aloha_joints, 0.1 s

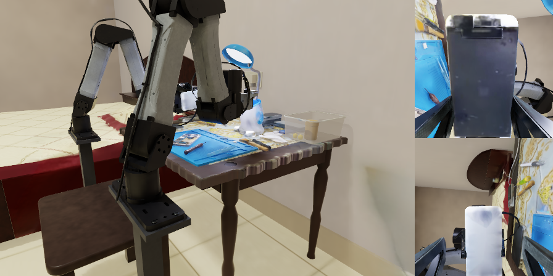R joints 17 110 35 77 -48 86, 361 -66 140, 42 91 1, 9 -3 -100, 81. L joints -23 113 38 76 57 -85, 322 23 133, 18 -98 1, -9 -1 100, 60. Camera -151 -736 241, 55 79 -27, 82 -58 0
[-0.396, 1.969, 0.655, 1.327, 0.995, -1.488, 0.61, 0.305, 1.923, 0.606, 1.338, -0.830, 1.494, 0.83]

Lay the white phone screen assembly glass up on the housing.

[-0.385, 1.975, 0.670, 1.330, 0.996, -1.504, 0.56, 0.307, 1.940, 0.630, 1.340, -0.841, 1.497, 0.84]
